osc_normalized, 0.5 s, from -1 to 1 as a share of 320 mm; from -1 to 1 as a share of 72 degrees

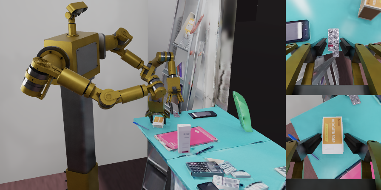R 444 68 26, -8 53 -85, 99 16 0, 67. L 495 272 16, 25 -50 -83, -89 -45 0, 41. Camera 983 -1676 860, -32 88 -34, 94 34 0

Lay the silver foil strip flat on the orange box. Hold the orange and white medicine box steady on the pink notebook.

[-0.002, 0.000, -0.002, 0.000, -0.001, 0.004, -0.19, 0.004, 0.001, 0.005, 0.000, -0.002, 0.001, 0.35]
